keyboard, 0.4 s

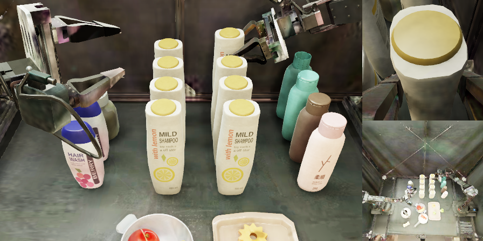R 105 382 651, -89 45 7, 8 2 100, 39. L -93 245 421, 84 11 53, 3 -99 17, 52. Camera 577, 0 66 75, 100 1 0

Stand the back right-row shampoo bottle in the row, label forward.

R> f13 x39
